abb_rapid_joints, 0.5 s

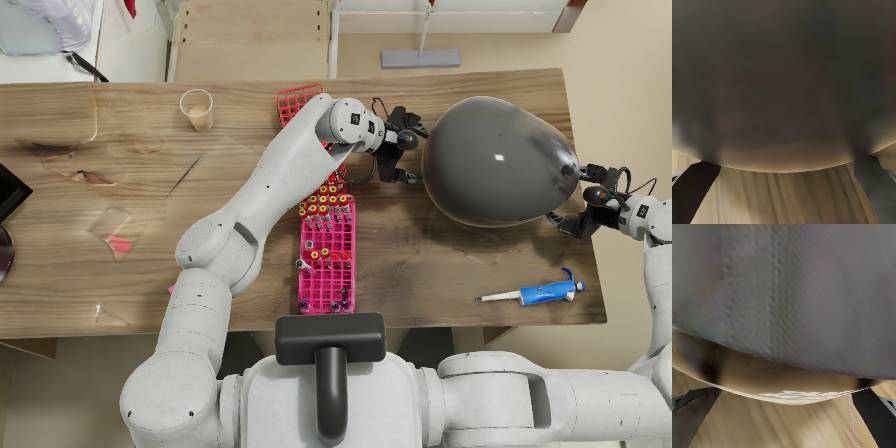R joints -92 -14 80 -67 35 -19 60, 423 -459 106, 54 55 -64, 83 -48 28, 82. L joints 32 -92 -33 -49 4 9 -60, 509 -202 112, 5 -71 -70, -93 23 -29, 82. Camera -46 -6 1268, 34 -1 -94, -3 -100 0
T_ROB_R: MoveAbsJ [-92.3,-13.7,79.5,-66.7,34.5,-19.4,59.7], vmax, fine, tool0;
T_ROB_R: g_MoveTo 82.2;
T_ROB_L: MoveAbsJ [31.6,-91.7,-33.3,-48.9,4.1,9.4,-60.2], vmax, fine, tool0;
T_ROB_L: g_MoveTo 82.2;

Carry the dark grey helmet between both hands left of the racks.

T_ROB_R: MoveAbsJ [-92.2,-14.0,79.7,-67.8,35.2,-20.0,60.3], vmax, fine, tool0;
T_ROB_L: MoveAbsJ [31.5,-92.7,-34.2,-49.6,3.2,9.0,-59.9], vmax, fine, tool0;
